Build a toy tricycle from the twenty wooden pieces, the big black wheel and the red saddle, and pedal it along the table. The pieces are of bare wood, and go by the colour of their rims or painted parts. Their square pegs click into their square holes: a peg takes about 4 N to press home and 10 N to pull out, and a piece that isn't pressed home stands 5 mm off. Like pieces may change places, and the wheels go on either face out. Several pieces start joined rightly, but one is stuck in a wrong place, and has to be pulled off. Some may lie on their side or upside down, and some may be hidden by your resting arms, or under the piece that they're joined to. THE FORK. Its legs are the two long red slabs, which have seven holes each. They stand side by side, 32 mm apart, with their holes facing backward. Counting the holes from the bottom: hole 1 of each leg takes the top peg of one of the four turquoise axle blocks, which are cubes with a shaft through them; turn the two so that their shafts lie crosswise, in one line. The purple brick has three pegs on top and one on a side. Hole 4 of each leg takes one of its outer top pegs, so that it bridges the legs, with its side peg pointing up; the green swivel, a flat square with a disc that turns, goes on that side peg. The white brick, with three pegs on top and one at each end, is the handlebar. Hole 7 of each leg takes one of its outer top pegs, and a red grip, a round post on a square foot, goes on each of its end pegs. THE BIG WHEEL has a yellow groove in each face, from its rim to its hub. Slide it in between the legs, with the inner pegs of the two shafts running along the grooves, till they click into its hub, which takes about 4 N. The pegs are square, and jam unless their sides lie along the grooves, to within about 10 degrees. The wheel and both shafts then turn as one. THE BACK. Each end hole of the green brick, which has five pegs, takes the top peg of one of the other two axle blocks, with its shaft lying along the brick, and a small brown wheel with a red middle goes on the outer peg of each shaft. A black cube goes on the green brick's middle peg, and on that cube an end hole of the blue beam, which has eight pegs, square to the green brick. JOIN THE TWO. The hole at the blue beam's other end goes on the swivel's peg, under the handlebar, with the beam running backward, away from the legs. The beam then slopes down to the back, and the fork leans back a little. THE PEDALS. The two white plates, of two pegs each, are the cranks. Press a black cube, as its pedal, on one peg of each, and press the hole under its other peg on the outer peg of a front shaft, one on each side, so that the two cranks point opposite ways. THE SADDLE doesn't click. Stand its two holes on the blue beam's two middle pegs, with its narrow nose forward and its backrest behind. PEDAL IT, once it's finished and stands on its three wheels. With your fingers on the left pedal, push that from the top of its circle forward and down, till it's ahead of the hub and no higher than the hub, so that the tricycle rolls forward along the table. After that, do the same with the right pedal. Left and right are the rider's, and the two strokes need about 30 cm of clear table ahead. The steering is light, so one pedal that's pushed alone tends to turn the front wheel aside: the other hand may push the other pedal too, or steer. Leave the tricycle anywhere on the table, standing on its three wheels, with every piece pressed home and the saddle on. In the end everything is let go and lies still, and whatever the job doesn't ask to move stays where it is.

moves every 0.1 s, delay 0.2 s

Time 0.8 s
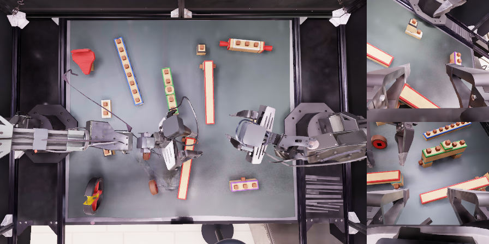C588 R534667250432569526477514404054 L514680236586551496478544587054

R506461497497499497500 L488482502504504506500
R514469498496499492500 L485481502504504508500
R522474498495498487500 L480480503505505510500
R527480498494498484500 L474478504506506512500
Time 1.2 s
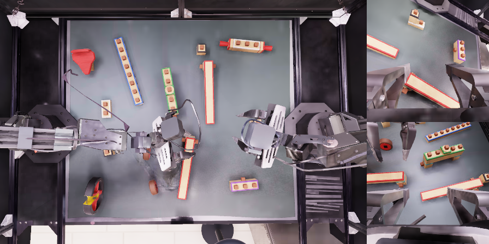C588 R537656248437574523481514403054 L508678236578562494478537590054

R529488498493498483500 L471478504506507512500
R529493497493497483500 L467478505506507513500
R529493497493497483500 L465477505506506513500
R528493497494497483500 L463477506505506512500
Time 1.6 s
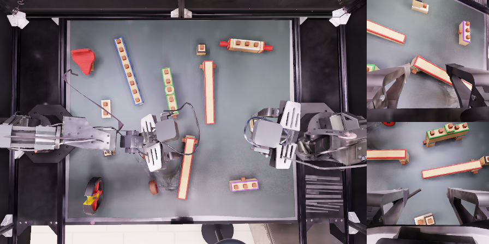C588 R546652248451586517487512402054 L499675236567574493479528594054

R527494496494497484500 L463478507505506512500
R518495497496498489500 L475481506504504507500
R516495498496498489500 L475482505503504507500
R518495498496497488500 L470481506504505509500
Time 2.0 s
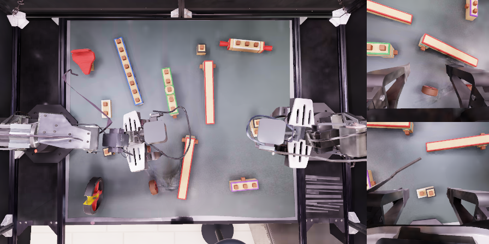C588 R558651246473596509494507400054 L484670238551586494483517597054

R516496499496498489500 L474481505503504508500
R516496498496498490500 L472482506503504508500
R517496498496498489500 L469481507503504508500
R515496498497498490500 L470481507503504507500
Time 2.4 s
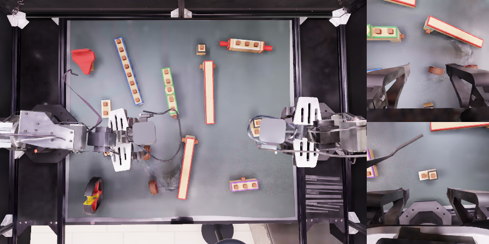C588 R565651246487599504498504400054 L473667239539592495486511598054

R510496498498499493500 L469482506503504508500
R506496498498499496500 L467481506503504509500
R504496499498499497500 L467482506502503509500
R501497500 L466482506502503509500
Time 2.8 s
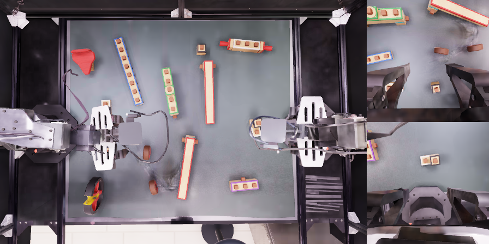C588 R571651245499600502500502400054 L461663241528596497491506599054

R498497500 L465481507502504509500
R497497500 L464481507502504509500
R497496500 L467483507502503508500
R497496500 L472485505501502507500
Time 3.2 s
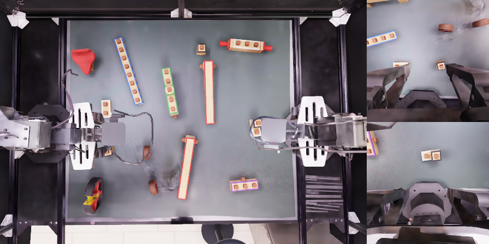C588 R572651245502600501501501400054 L449659242517599498495502600054

R497496500 L478487504501502506500
R496496500 L483489503501501504500
R496496500 L487490503501501503500
R496497500 L491491502500501502500
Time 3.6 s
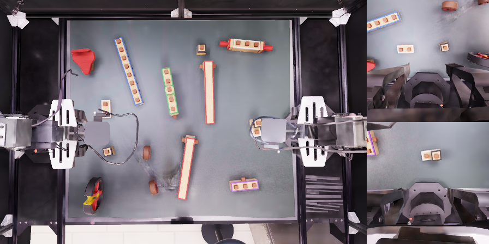C588 R572651245503600501501501400054 L437654244506600500498500600054

R497497500 L493492501500501502500
R497497500 L494493501
R496497500 L495493501500501501500
R496497500 L495493501500501501500
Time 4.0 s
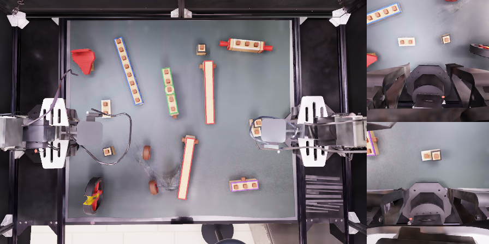C588 R572651245503600501501501400054 L433653245502600501499499600054

R497497500 L495494501500500502500
R497497500 L498495501
R497497500 L501495501
R496497500 L503496500
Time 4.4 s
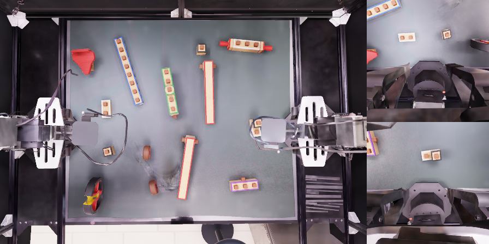C588 R572651245503600501501501400054 L430652245500600501500499600054

R496497500 L503496501
R497497500 L503497500
R497497500 L504497500
R497497500 L504497500
R496497500 L504497500
R496497500 L503496500
R497497500 L503497501
R497497500 L503498500
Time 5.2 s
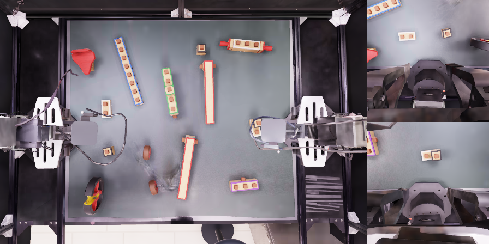C588 R572651245503600501501501400054 L429651245499600501500499600054

R496497500 L502498500
R496497500 L502498500
R497497500 L502498500
R497497500 L502498500
R497497500 L502498500
R496497500 L502499500
R496497500
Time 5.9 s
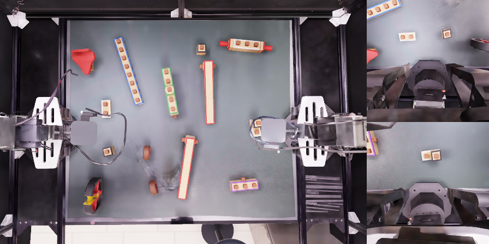C588 R572651245503600501501501400054 L430651245500600501500499600054

R496497500
R497497500
R497497500
R497497500
R497497500
R497498500
R497497500
R497498500
R498498500 L499506498500499501500
R498498500 L498511497500498502500
R498498500 L494525494499496506500
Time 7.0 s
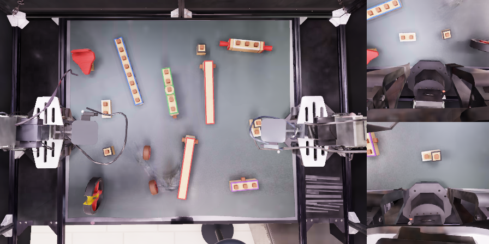C588 R572651245502600501501501400054 L430650245500600501500499600054

R498498500 L491537491499494509500
R497498500 L491534491499495508500
R498498500 L491536490499495508500
R498498500 L490539489499494510500
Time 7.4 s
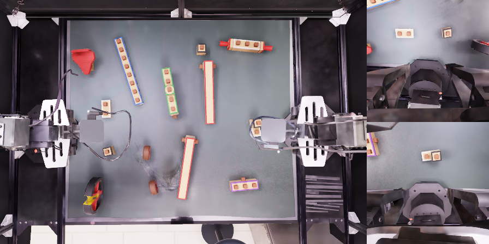C588 R572651245502600501501501400054 L429658244494600500493500600054

R498498500 L489540489499493510500
R497498500 L489536490499494509500
R497498500 L490530491499495507500
R498498500 L491525493500497506500
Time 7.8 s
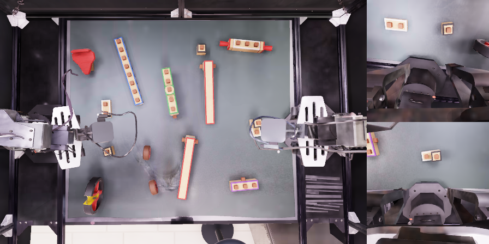C588 R572651245502600501501501400054 L427669241485599498485500599054

R498498500 L492521494500498505500
R498498500 L492517495500498505500
R498498500 L493515495500498504500
R497498500 L494510496
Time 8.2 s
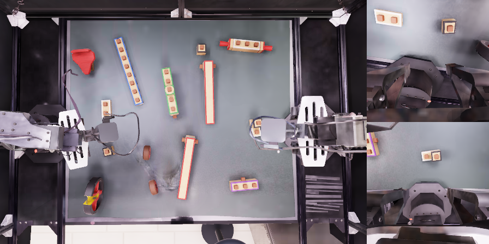C588 R572651245502600501501501400054 L425677239480598496480500598054

R498498500 L494510496
R499499500 L493510497500500503500
L493511496500499504500
L493511497500499504500
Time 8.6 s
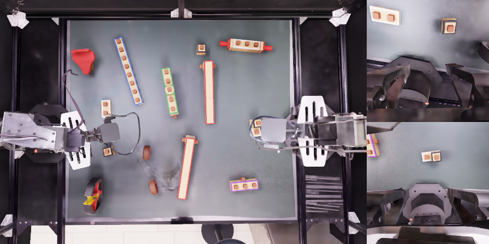C588 R571650245502600501501501400054 L425680238478598495478500598054

L493509497500499503500
L494506498
L495504498
L494504499
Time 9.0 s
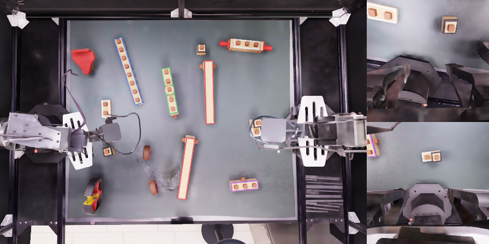C588 R571650245502600500501500400054 L424682238476597494476500597054

L494504499
L494504499
L495503499
L495503499
L496502499
L496502499
L496502499
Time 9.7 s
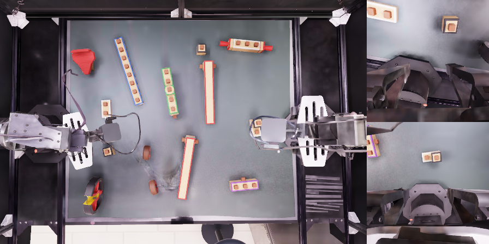C588 R571650245501600500501500400054 L424682238476597494476500597054

L497502499
L497502499
L497501498
L498501498
L497501499
L497501500
L498501499
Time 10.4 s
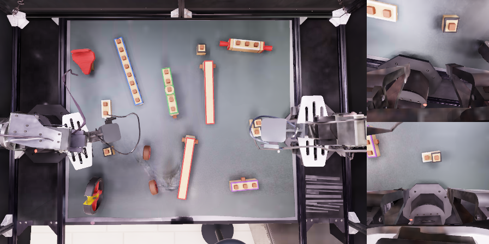C588 R571650245501600500501500400054 L424683237475597494476499597054

L498501500
L498501500
L498501500
L498501500
L498501499
L498501499
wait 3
L503504497
L507509496
L515519491
L521526488
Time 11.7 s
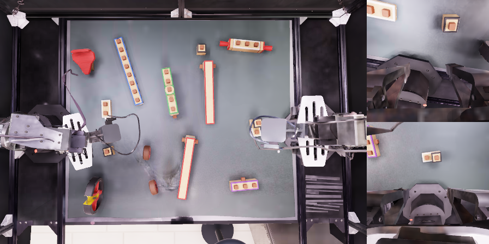C588 R571650245501600500501500400054 L423683237475597495476499597054

L518523489
L519522489
L520521489
L521519489
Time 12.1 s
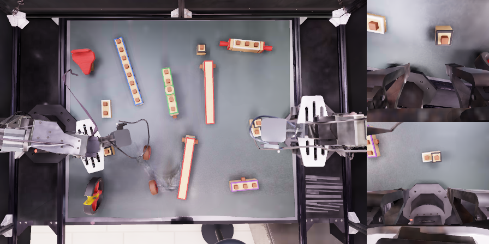C588 R571650245501600500501500400054 L429691234474596495477499597054

L518514491
L515511493
L513510494500499498500
L511509494
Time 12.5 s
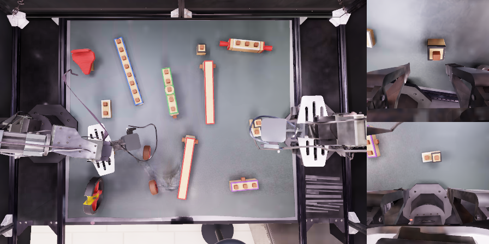C588 R571650245501600500501500400054 L434699231473596495477499597054

L510507495
L510505495
L508503496
L507503497
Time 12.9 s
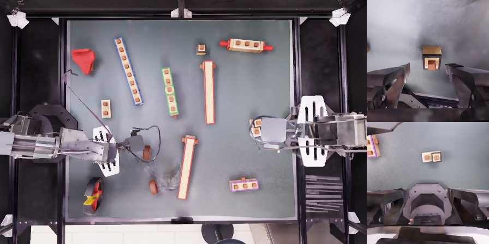C588 R571650245501600500501500400054 L436703229474596495476498597054

L505504498
L503505498
L502503499
hold
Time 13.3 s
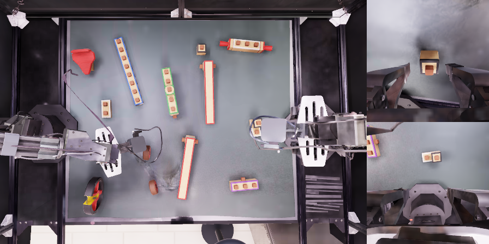C588 R571650245501600500501500400054 L437704228474597495476499597054

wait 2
L499501499
L499503499
L498506500
L498507500
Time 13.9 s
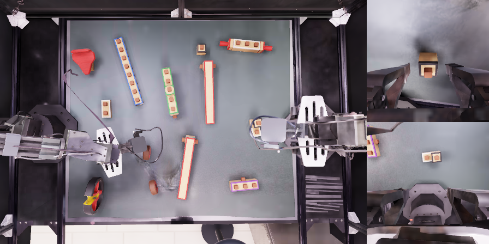C588 R571650245501600500501500400054 L438705228475597495476499597054

L497508500
L498506500
L498506500
L498507499
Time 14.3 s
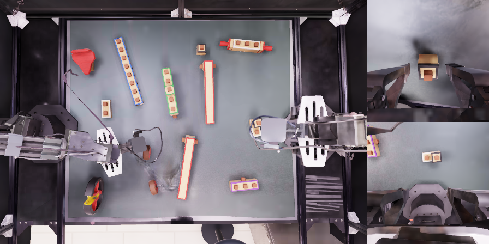C588 R571650245501600500501500400054 L437707228475597495475499597054

L497509499
L498507499
L498507499
L498507500
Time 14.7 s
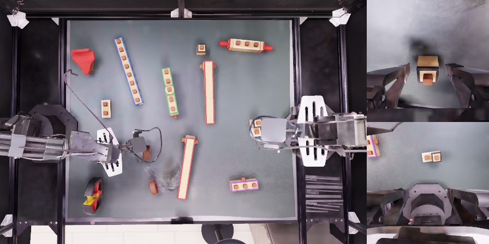C588 R571650245501600500501500400054 L437710228475597495475499597054

L497508500
L497506500
L498505500
L500500500
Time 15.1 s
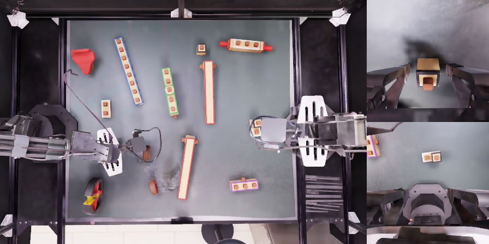C588 R571650245501600500501500400054 L436712228475597495475499597054

hold
L500499500
L500498500
L500497500
L501498500
L501498500
L501498500500500499460
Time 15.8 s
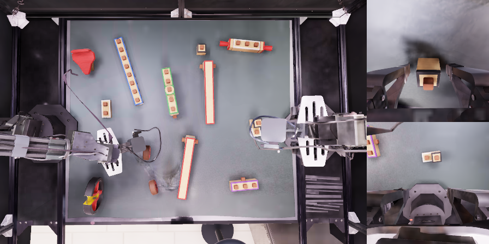C588 R571650245501600500501500400054 L436712228475597495475499597054

L501498500500500499460
L502498500500500499460
L502498500500500499470
L501498500500500500470
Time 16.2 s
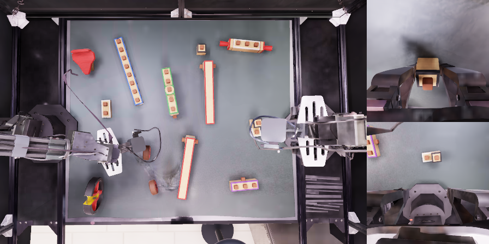C588 R571650245501600500501500400054 L436712228475597495475499597031

L501498500500500499470
L501498500
L502498500
L501498500
L501498500
L502498500
L502498500
L501498500
L501498499
L502498500
L501498500
L501498500
L501498500
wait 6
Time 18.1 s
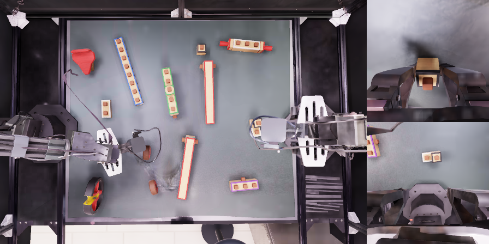C588 R571650245501600500501500400054 L436712228475597495475499597031

L500495501
L500489500
L500482502500498500490
L501476505500495500490
